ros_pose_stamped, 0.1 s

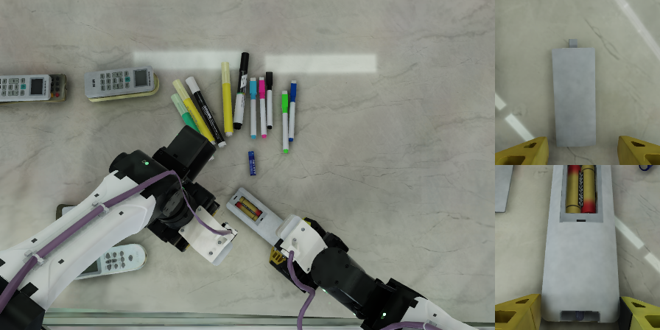R 186 -58 13, 48 57 -67, 77 -64 0, 44. L 210 93 25, -20 -23 -95, -78 62 2, 40. Camera 151 -1 847, 20 1 -98, 0 -100 -1
right_pose: {position: {x: 0.1856, y: -0.0582, z: 0.0133}, orientation: {x: -0.827, y: -0.388, z: -0.368, w: 0.173}}
right_gripper: {position: 0.0443}
left_pose: {position: {x: 0.2104, y: 0.0935, z: 0.0250}, orientation: {x: 0.429, y: -0.890, z: 0.059, w: 0.141}}
left_gripper: {position: 0.0402}

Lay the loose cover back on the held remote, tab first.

right_pose: {position: {x: 0.1855, y: -0.0581, z: 0.0135}, orientation: {x: -0.827, y: -0.387, z: -0.368, w: 0.173}}
right_gripper: {position: 0.0339}
left_pose: {position: {x: 0.2156, y: 0.0928, z: 0.0139}, orientation: {x: 0.438, y: -0.890, z: 0.053, w: 0.118}}
left_gripper: {position: 0.0400}
